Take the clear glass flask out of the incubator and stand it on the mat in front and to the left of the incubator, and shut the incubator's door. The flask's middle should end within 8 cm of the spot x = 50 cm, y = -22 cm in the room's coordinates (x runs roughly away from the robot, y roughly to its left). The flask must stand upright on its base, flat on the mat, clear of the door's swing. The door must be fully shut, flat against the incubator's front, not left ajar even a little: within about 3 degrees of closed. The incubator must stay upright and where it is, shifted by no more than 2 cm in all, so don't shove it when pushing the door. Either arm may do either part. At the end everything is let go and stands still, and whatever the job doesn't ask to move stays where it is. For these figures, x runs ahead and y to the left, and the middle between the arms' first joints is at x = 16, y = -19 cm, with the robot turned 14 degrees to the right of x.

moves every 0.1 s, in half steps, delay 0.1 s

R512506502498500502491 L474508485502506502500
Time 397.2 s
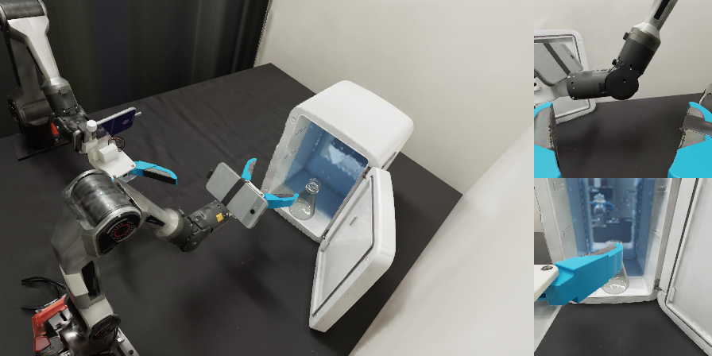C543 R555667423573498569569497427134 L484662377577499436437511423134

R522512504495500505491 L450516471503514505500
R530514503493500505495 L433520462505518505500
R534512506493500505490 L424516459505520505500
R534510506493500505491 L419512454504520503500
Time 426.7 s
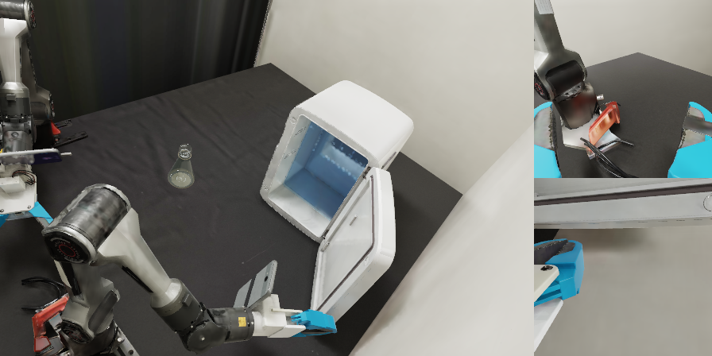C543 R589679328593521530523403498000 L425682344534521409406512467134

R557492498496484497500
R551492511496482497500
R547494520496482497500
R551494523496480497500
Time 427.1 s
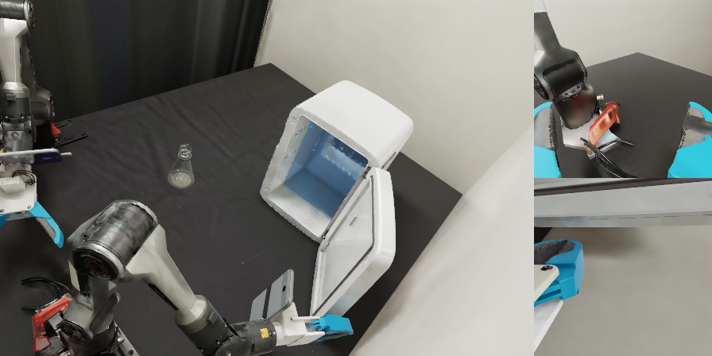C543 R600679329590521539522402502000 L425682344534521409406512467134

R536494516498486498500
R530494515498488500500
R526494515498488500500
R526494515498490500500
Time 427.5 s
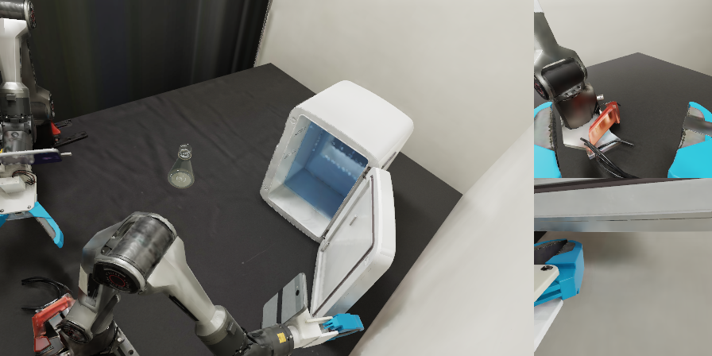C543 R605679332587521545522402503000 L425682344534521409406512467134

R524494514498490498500
R520494514498492498500
R520494512498492498500
R518494511496492499500
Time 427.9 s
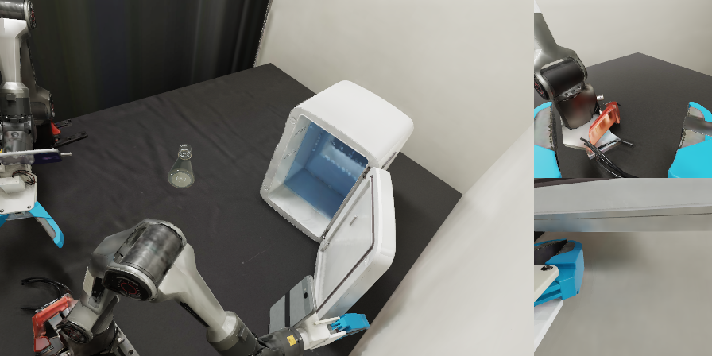C543 R608679333585520548521402503000 L425682344534521409406512467134

R518492511496492499500
R513494508496494497500
R509494506
R506494503
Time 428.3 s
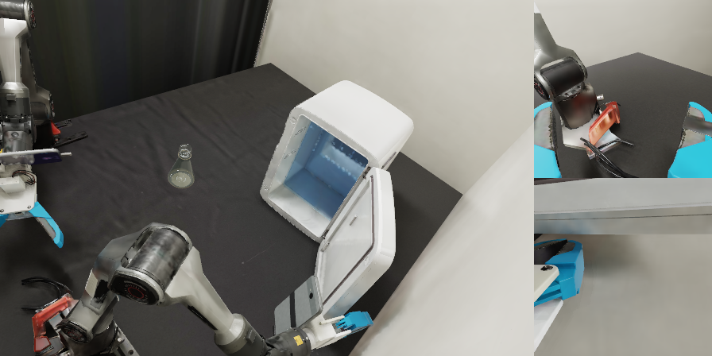C543 R610679335584521551522402504000 L425682344534521409406512467134

R506492501
R506490501
R506492501
R504494499
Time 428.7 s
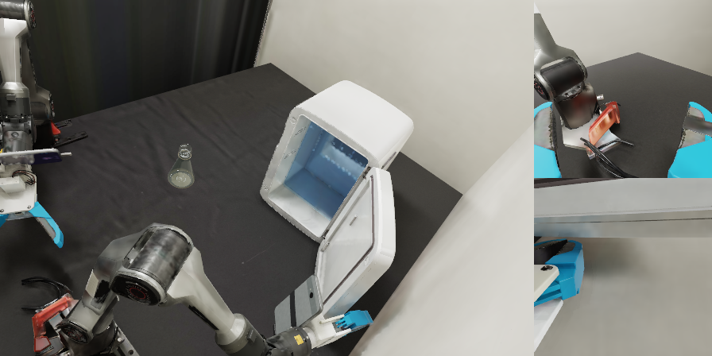C543 R611679336583520551521402504000 L425682344534521409406512467134

hold
hold
hold
hold
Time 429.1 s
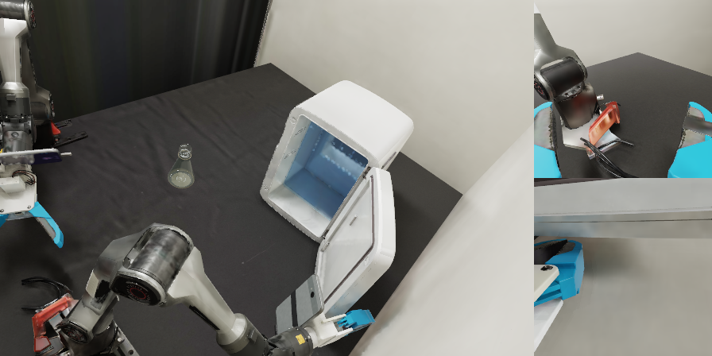C543 R611678336583520552520402505000 L425682344534521409406512467134

R485500507500498502500
R469500517
R447500525502496500500
R430496529502494500500
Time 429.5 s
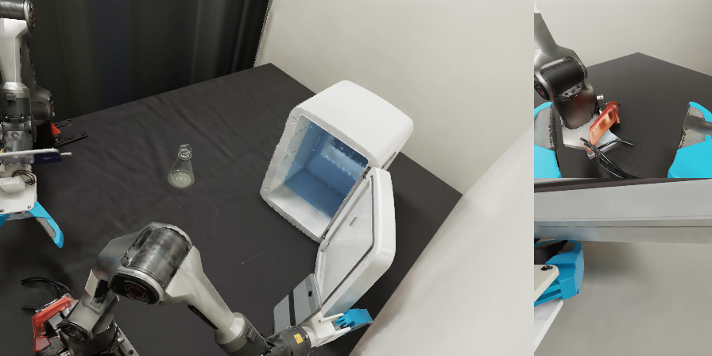C543 R608679337582521553521403506000 L425682344534521409406512467134

R418492529502492498500
R411490533502490498500
R428490532502490498500
R426490538502488498500
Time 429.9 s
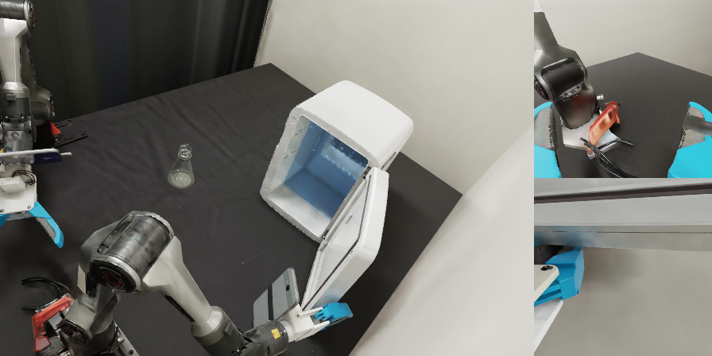C543 R598679339581522554522403507000 L425682344534521409406512467134

R420490541502488498500
R422490541502488498500
R421490547502488498500
R420492553502488498500
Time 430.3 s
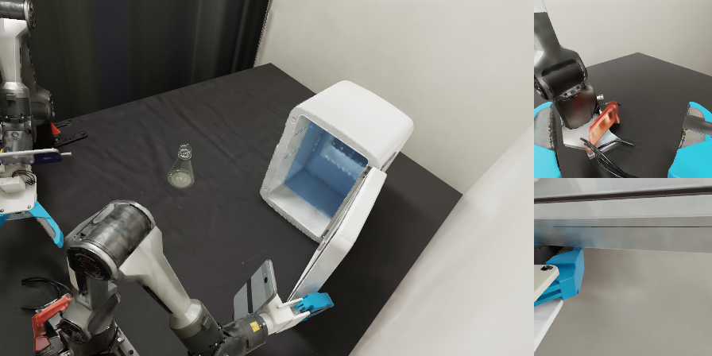C543 R586678345578521559521402508000 L425682344534521409406512467134

R427494546502490498500
R426494550502490498500
R425494556502490498500
R432496551502492500500
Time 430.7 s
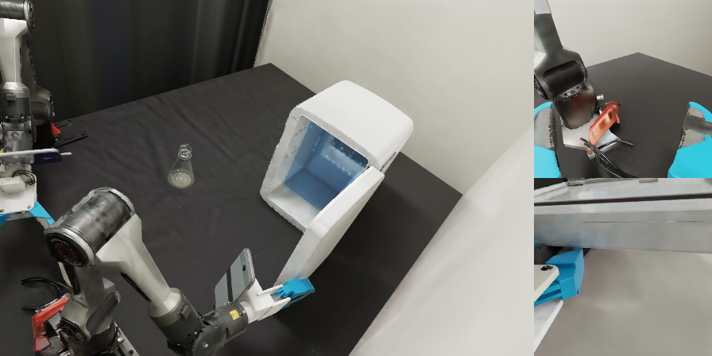C543 R575677352576520562519402508000 L425682344534521409406512467133

R433498558502490500500
R430498563502490500500
R437500558502490500500
R437502560502490502500
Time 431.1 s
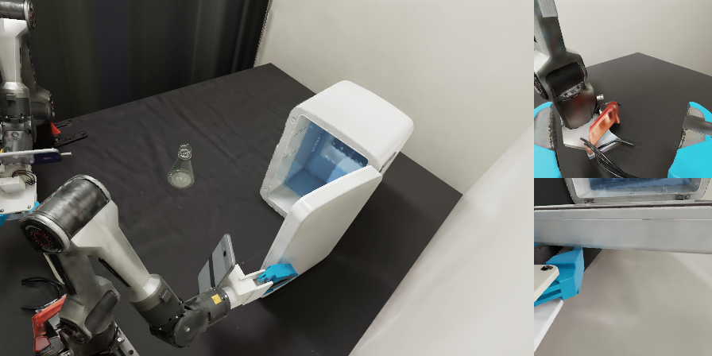C543 R566677360573520566518402510000 L425682344534521409406512467133

R441502563502490502500
R446504556502492502500
R451504561504494503500
R457506564504496503500
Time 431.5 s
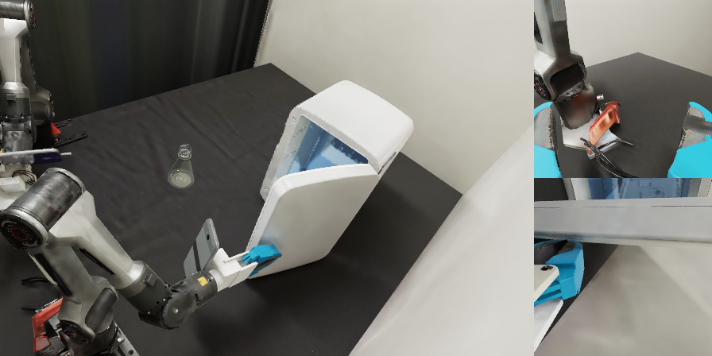C543 R557676371567520571516402512000 L425682344534521409406512467133

R464506555503496505500
R468506557501496504500
R471506564502494502500
R474508558
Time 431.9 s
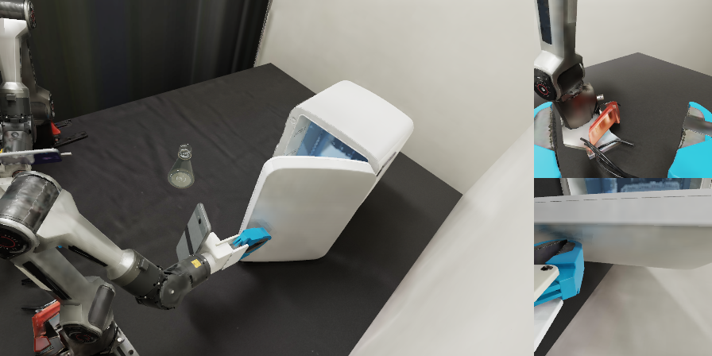C543 R550676384562520576516402512000 L425682344534521409406512467133

R479506561502496502500
R485508566499496504500
R490508559499496504500
R499506563500496502500
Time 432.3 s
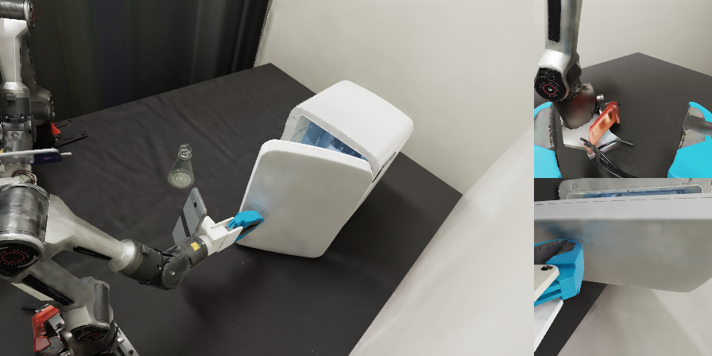C543 R547676395559520579516402513000 L425682344534521409406512467133

R504506570500496502500
R508506562500498502500
R513506565500498502500
R516508570
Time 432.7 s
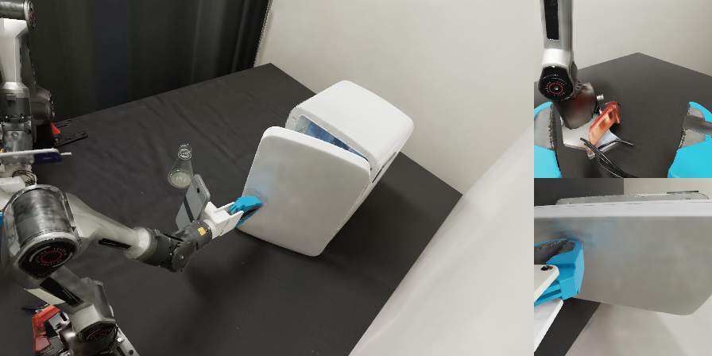C543 R546677408555519581515402513000 L425682344534521409406512467133

R515508564
R519508556
R520508546
R520508540
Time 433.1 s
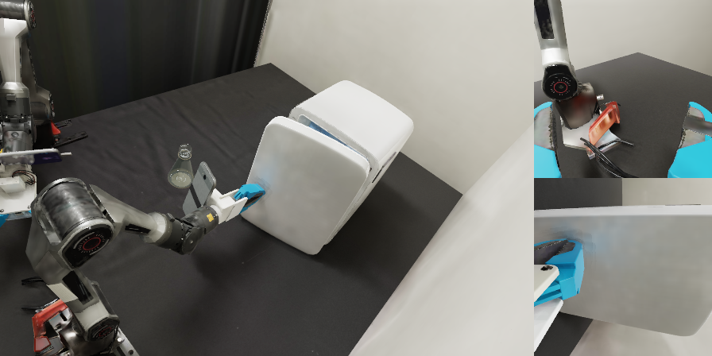C543 R548677419554519582514402513000 L425682344534521409406512467133

R517508531
R511508518
R510510514
R510510512
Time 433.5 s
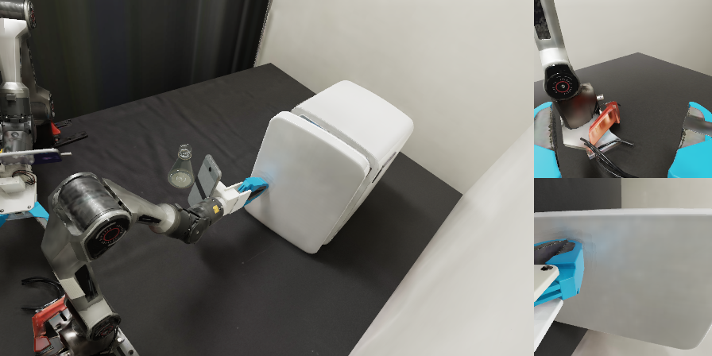C543 R551677424555519582514402514000 L425682344534521409406512467133

R510508514
R510510512
R508510512
R508510512
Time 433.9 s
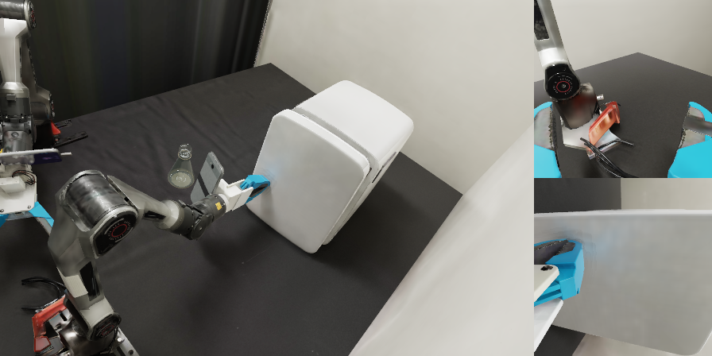C543 R552677427555519581514402514000 L425682344534521409406512467133

R507510509
R505508505
R502510500
R503508496
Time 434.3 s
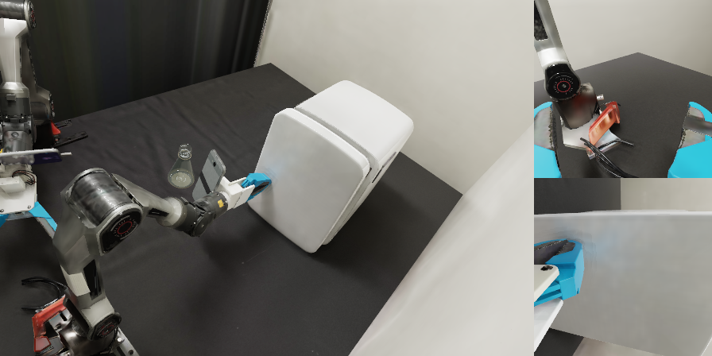C543 R553677429555519581514402514000 L425682344534521409406512467133

R501508496
R501508496
R501508496
R503508496
R503508496
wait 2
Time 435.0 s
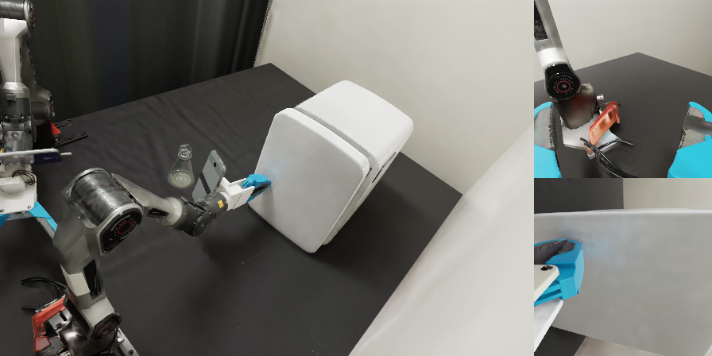C543 R553678428555521581516402515000 L425682344534521409406512467133

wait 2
R488488486
R478480472
R472476465
R475484469
R478490472
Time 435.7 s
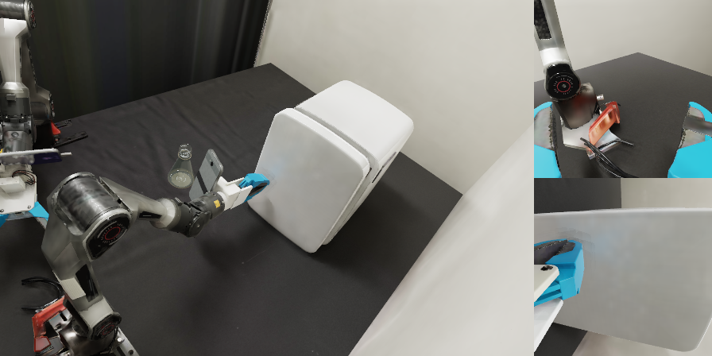C543 R550675425555520581516402513000 L425682344534521409406512467133

R482494473
R482494473
R484494477
R486494477
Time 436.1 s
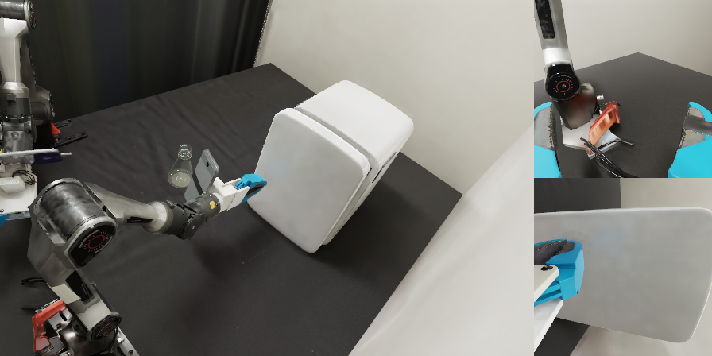C543 R548673422555520581516402513000 L425682344534521409406512467133

R486494477
R486496477
R487496480
R491500484
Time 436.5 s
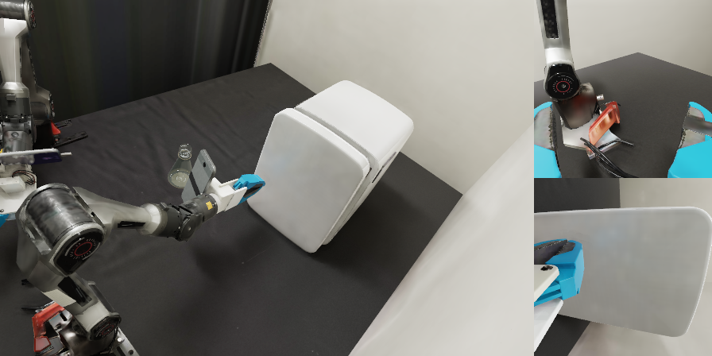C543 R546671420555520581516402513000 L425682344534521409406512467133

R492502488
R493504491
R495504491
R495504493
R495504493
R495504493
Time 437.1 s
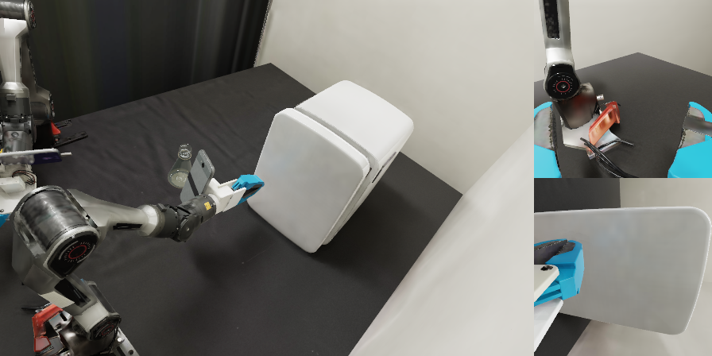C543 R546671419555520581516402513000 L425682344534521409406512467133

R497502495
hold
hold
hold
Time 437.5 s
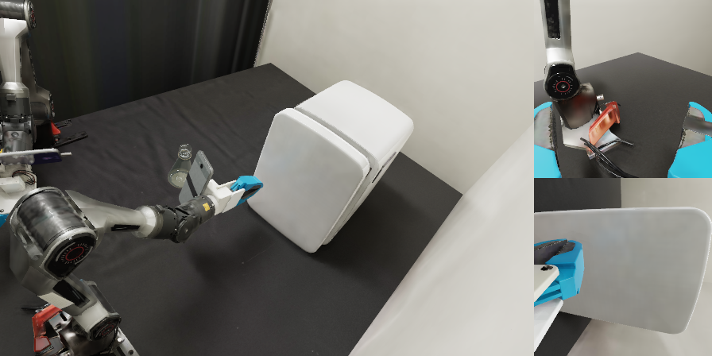C543 R545672419555520581516402514000 L425682344534521409406512467133

hold
hold
hold
hold
